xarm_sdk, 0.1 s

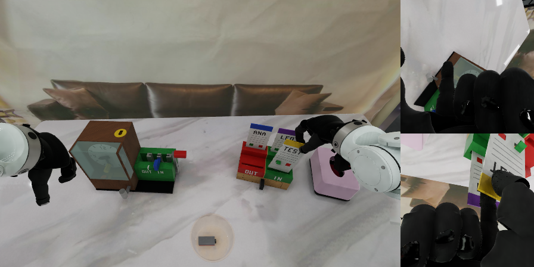R 538 -295 200, 12 47 -87, -96 28 1, 1, tips 7 -152 176, 10 -156 166, -8 -135 90, 7 -131 85, 13 -128 73. L 393 328 238, -38 33 -86, 92 9 -37, 56, tips -42 124 186, -35 192 179, -19 137 89, -7 134 78, 6 123 69. Camera 169 -13 617, 71 0 -70, -1 -100 -1
right.set_servo_cartesian([538.2, -294.6, 199.8, 179.0, 29.3, -106.5])
right.set_gripper_position(8)
right.move_thumb(6.7, -152.1, 175.8)
right.move_index(9.9, -155.6, 166.5)
right.move_middle(-8.1, -135.2, 90.3)
right.move_ring(6.6, -131.4, 85.2)
right.move_little(13.2, -127.8, 73.2)
left.set_servo_cartesian([393.1, 327.7, 237.9, -156.5, -20.0, 87.1])
left.set_gripper_position(498)
left.move_thumb(-42.0, 124.2, 185.5)
left.move_index(-35.4, 191.7, 179.3)
left.move_middle(-18.6, 137.1, 88.7)
left.move_ring(-7.2, 133.6, 77.5)
left.move_little(6.2, 123.3, 68.9)

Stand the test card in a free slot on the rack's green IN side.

right.set_servo_cartesian([538.2, -295.4, 190.2, 179.0, 29.3, -106.5])
right.set_gripper_position(0)
right.move_thumb(6.6, -152.0, 175.9)
right.move_index(9.8, -155.9, 166.7)
left.set_servo_cartesian([393.0, 327.7, 237.8, -156.5, -20.2, 87.1])
left.set_gripper_position(524)
left.move_thumb(-41.5, 124.3, 185.5)
left.move_index(-35.1, 191.3, 179.2)
left.move_ring(-7.3, 133.6, 77.4)
